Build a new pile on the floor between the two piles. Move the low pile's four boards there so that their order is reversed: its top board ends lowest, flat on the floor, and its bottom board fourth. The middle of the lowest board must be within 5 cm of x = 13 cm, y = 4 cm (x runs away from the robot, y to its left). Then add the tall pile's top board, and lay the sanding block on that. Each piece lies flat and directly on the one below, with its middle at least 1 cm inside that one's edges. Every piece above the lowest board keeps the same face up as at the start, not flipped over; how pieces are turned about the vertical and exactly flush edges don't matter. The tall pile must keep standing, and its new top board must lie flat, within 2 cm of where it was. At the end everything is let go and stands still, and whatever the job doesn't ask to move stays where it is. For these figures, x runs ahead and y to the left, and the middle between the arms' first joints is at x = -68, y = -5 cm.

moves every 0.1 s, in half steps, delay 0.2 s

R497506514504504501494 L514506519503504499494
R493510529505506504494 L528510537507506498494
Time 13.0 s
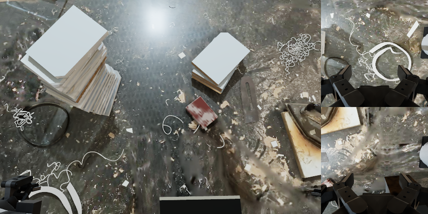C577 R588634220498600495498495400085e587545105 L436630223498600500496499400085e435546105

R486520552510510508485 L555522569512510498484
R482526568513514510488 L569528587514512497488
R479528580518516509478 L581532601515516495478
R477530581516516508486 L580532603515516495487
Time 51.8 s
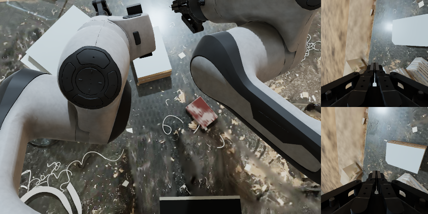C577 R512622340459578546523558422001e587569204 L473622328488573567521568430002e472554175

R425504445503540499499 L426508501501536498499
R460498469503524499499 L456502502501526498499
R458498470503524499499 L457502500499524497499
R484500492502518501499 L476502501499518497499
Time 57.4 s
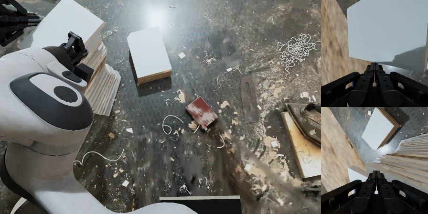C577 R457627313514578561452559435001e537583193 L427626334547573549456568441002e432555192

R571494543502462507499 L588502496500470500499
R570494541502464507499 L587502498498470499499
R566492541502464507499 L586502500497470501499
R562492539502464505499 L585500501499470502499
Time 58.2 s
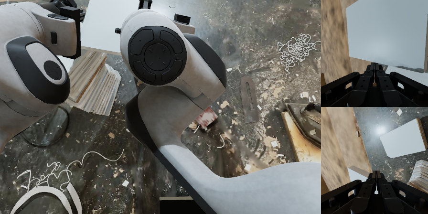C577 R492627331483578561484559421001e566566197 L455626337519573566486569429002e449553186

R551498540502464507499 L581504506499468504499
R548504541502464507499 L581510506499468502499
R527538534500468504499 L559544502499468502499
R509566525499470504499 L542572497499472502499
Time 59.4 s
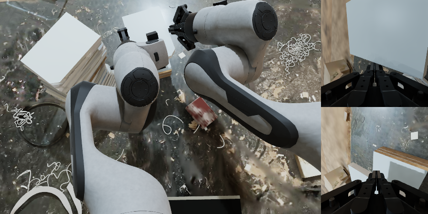C577 R512663348452577541528558424001e587594217 L477662335479574565525568431002e487579190

R476566506499488502499 L510566502501490498499
R480556503499492502499 L511556504
R483534500 L510536506
R486522499 L512526507
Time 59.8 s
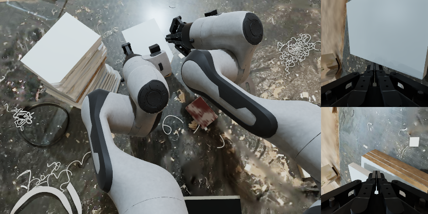C577 R510678350448577536535558426001e584607220 L477678334473573562531568434002e492590191

R489510500 L507514503
R494506500 L504510500
R502504505 L495506496
R510500508 L488502493
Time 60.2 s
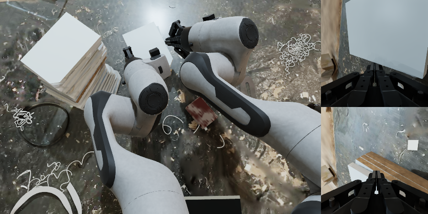C577 R509684350447577536535558427001e582612221 L477684334473573562532568434002e493593193

R510498508 L488502493
R506498502 L493502495
L501502498
hold
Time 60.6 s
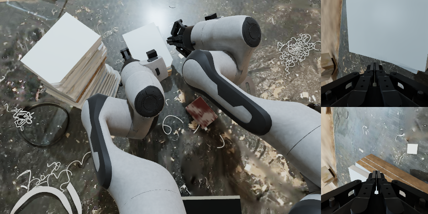C577 R511685351447577535535558427001e582614221 L475684333474573563532568434002e492592193

hold
hold
hold
hold
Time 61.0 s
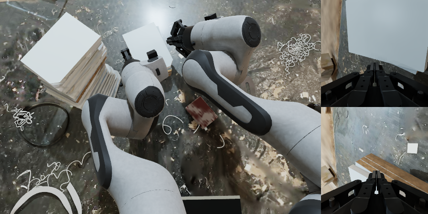C577 R511685351446577535535558427001e583613221 L475684333474573563532568434002e492592193

hold
R500480496 L500480496
R499458491 L499458491
R508446469498488493514 L499436465498500499514
R520450450494478487505 L497434443494500500500
R528480440494472483510 L496454429492502499510
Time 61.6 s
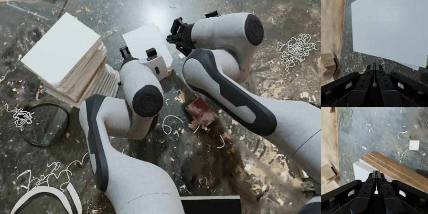C577 R511679350446577535537559428003e585609221 L475679332475573563532568434003e491588191

R531500443497468480500 L493470431490504498500
R526518444497466480512 L492484434490504498505
R526512444498466478507 L493482437490504498507
R529504447502466479512 L495480436492504499513
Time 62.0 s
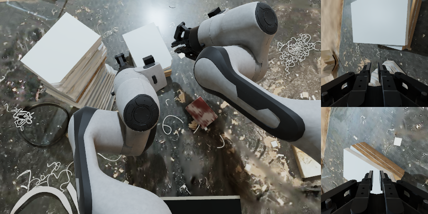C577 R516675338451584522559550437015e591597218 L474670319477578559532563429015e489574182

R528506445504466480508 L493482435491504496508
R529512447505466481512 L493482437491504496512
R531512448506466479508 L492482439490504498507
R529508449508466480512 L489482440492504499512
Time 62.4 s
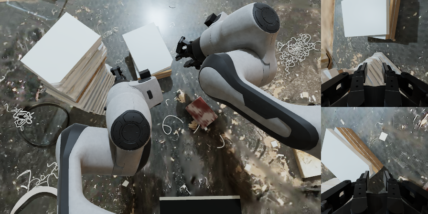C577 R522677327460591512580541456030e595590215 L474667306481582554531557424030e485563174

R527508448509468482507 L493482437492504499508
R528508451513468484511 L490482438492504499512
R528510451515466484507 L489480442492502499507
R526508450515466484514 L489482442492502499511
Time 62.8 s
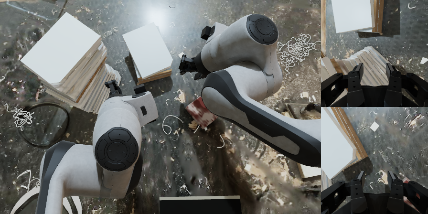C577 R527679316471595509593530481043e598582211 L472663293484585549529552420044e478555166

R525508452514466486509 L487482441490504498507
R527506455516466487513 L487482441490504498512
R528508455517466490507 L486480443493504497507
R527508455518466492513 L485482445492502499511
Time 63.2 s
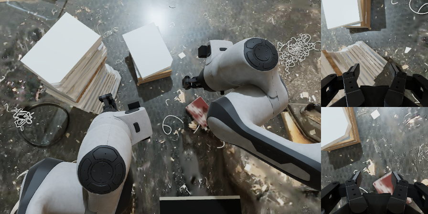C577 R533681306479597512597520509057e601574206 L470660281487589544527546416058e472548157

R525508454518466492507 L489484442492502499506
R526506456520466493511 L487480445492504499511
R524506456519466495506 L487480445493504497507
R523506458519468497510 L485482447492502499511
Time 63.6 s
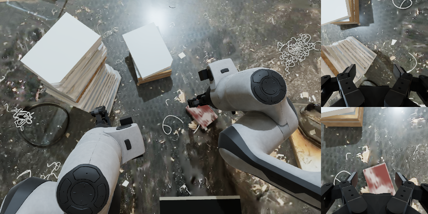C577 R538683297481596520592511537071e605567200 L468657270489592539526540412071e466544147

R524506460518470498506 L488480450494502500506
R515502472515478500508 L493484463496502500507
R513502479511484500500 L494488472
R507500494505492498500 L495492490
